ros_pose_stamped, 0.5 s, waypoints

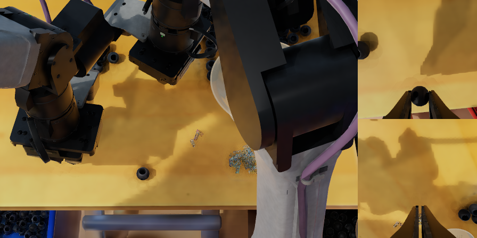R 318 -52 68, 4 12 -99, 87 -49 -2, 2. L 210 75 36, 1 0 -100, -14 -99 0, 17. Camera -150 -74 755, 50 0 -87, 0 -100 0
right_pose: {position: {x: 0.3177, y: -0.0517, z: 0.0682}, orientation: {x: -0.862, y: -0.504, z: -0.047, w: 0.040}}
right_gripper: {position: 0.0023}
left_pose: {position: {x: 0.2098, y: 0.0751, z: 0.0362}, orientation: {x: -0.997, y: 0.071, z: -0.003, w: 0.000}}
left_gripper: {position: 0.0166}

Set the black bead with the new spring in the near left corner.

right_pose: {position: {x: 0.3175, y: -0.0517, z: 0.0682}, orientation: {x: -0.862, y: -0.504, z: -0.047, w: 0.040}}
right_gripper: {position: 0.0000}
left_pose: {position: {x: 0.2225, y: 0.0710, z: 0.0219}, orientation: {x: -1.000, y: -0.010, z: -0.027, w: 0.001}}
left_gripper: {position: 0.0001}
